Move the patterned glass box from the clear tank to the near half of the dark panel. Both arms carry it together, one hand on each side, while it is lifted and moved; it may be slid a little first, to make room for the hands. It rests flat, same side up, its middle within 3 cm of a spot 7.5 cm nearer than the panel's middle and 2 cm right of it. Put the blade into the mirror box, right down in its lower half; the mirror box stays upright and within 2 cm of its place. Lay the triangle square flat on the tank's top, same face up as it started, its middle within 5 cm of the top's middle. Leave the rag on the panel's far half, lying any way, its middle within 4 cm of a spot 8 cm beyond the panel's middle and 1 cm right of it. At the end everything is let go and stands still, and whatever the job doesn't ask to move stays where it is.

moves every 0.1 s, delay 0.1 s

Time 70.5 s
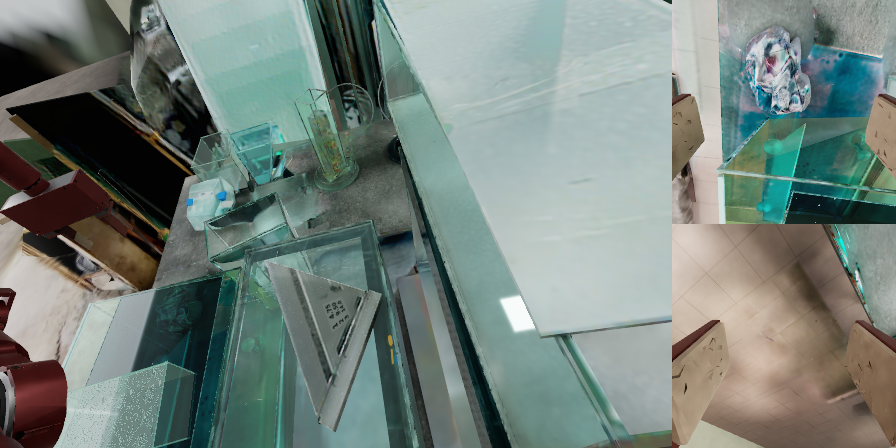C548 R587550208522597493551494586054e613477156 L346599352500600500597500526074e328559293 E534554

hold
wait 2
L499506500500499501500e499501498
L497522501500497501500e497504492
L494542501501496502500e495508485
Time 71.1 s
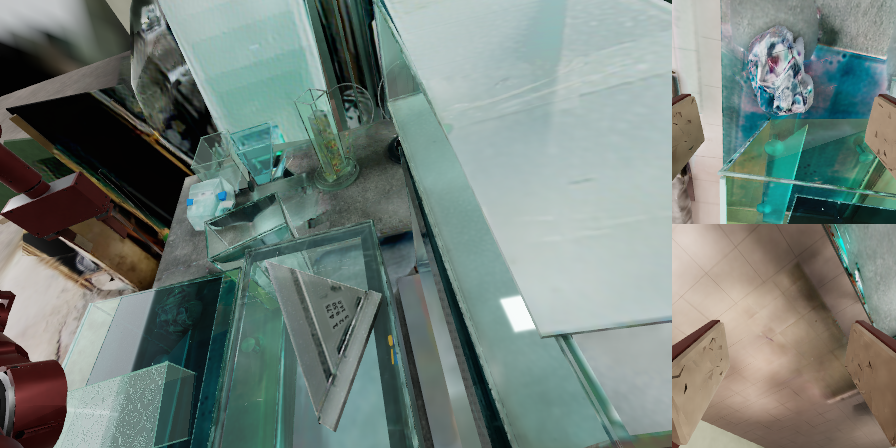C548 R586551207522597493552494585054e612479155 L346604355500600500596500527074e327562293 E534554

L493558497501495502500e493512479
L495568491500496501500e493513476
L499570484499497500500e494513476
L503564480499497498500e495512477
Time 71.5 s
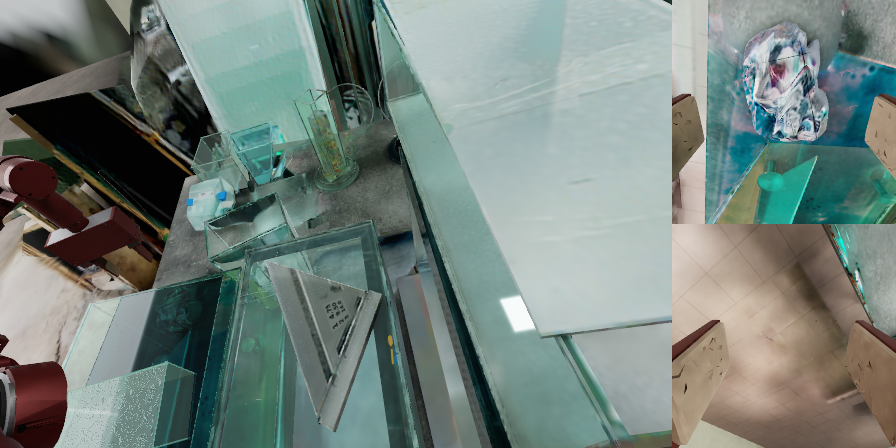C548 R587550208522597493551494586054e613477156 L344630349498600500594502533074e325565282 E534554

L506551481500498497500e496510480
L505532487e498506487
L502512494e499502496
L500502499
